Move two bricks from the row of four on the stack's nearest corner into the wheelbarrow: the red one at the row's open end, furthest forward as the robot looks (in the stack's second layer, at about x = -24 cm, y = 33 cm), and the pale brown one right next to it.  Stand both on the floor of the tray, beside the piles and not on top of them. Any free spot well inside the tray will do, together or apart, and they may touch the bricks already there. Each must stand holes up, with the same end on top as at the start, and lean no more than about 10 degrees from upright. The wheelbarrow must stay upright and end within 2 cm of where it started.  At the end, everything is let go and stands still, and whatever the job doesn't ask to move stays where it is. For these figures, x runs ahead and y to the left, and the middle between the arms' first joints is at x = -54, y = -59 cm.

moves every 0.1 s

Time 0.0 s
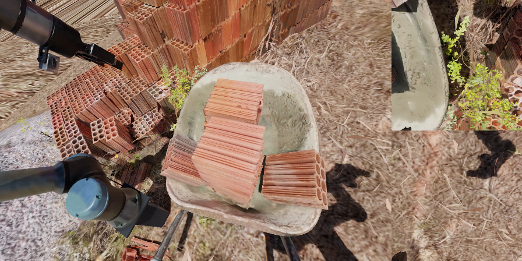C554 R665558239521587544410499544087 L417558364523587543412500547088

L500500500505517508460
L500500500509535517460
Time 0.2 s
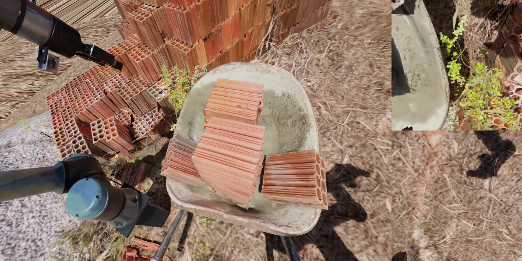C554 R665558239521587544410499544087 L417558364523587543418494557077

L500500500513551525460
L500500500514553526473
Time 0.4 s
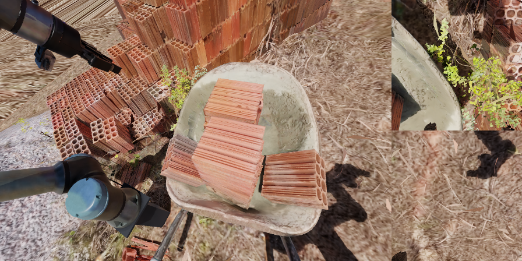C554 R665558239521587544410499544087 L417558364523587543442477578049

L500500500515555527489
L500500500515555527500
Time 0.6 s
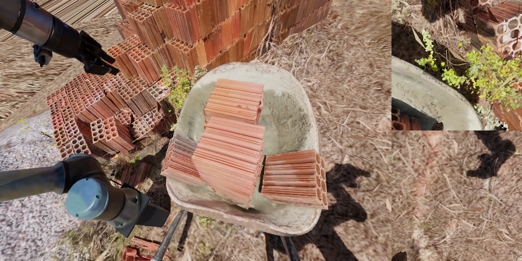C554 R665558239521587544410499544087 L417558364523587543477462590042

L500500500509535518500
L500500500503515507500
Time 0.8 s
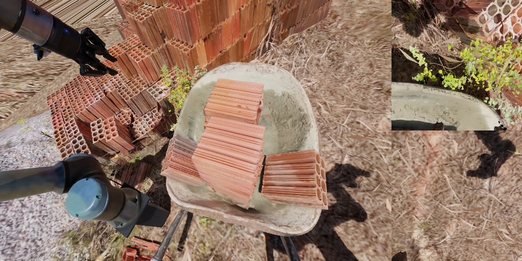C554 R665558239521587544410499544087 L417558364523587543502456590042

hold
hold
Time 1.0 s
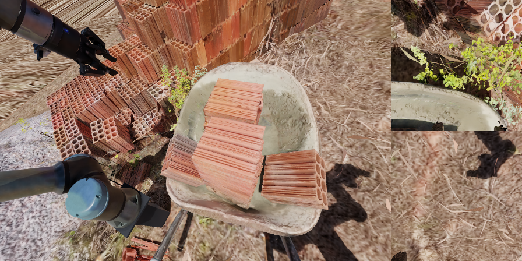C554 R665558239521587544410499544087 L417558364523588542501456590042

hold
L499501503500500501500
L494506509500500503500
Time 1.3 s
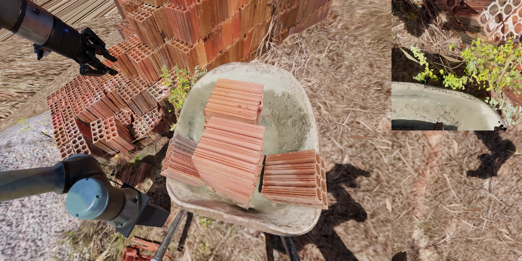C554 R665558239521587544410499544087 L417558364523588542502456590042

L485514519499501506500
L475523529497501509500
